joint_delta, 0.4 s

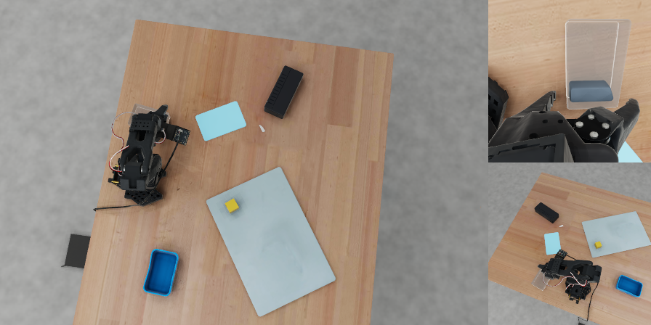R joints -95 -36 65 57 -11, -8 125 18, 0 6 -100, 16 99 6, 75. Camera 245 -215 1292, -3 22 -97, 99 13 0

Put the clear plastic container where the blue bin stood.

R503554461481500463
